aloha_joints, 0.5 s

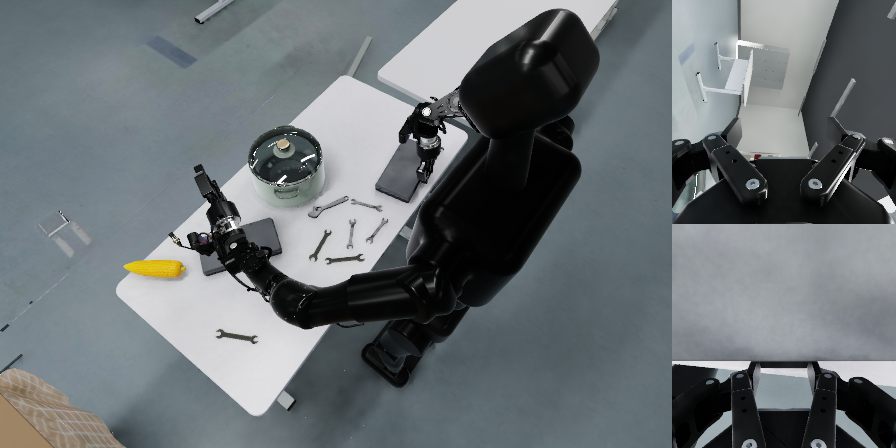R joints 52 -44 8 84 -49 57 -44, 266 -310 27, -16 -3 -99, 22 -98 0, 48. L joints -49 21 -34 -37 17 -22 -28, 633 261 287, 92 -36 12, -5 18 98, 87. Camera -53 507 1113, 34 -37 -86, -75 -66 -1
[-0.857, 0.374, -0.586, -0.638, 0.301, -0.386, -0.485, 1.00, 0.901, -0.763, 0.143, 1.465, -0.848, 0.990, -0.775, 0.55]

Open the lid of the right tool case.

[-0.857, 0.374, -0.586, -0.638, 0.301, -0.386, -0.485, 1.00, 1.104, -0.785, -0.026, 1.479, -0.696, 0.988, -0.776, 0.05]
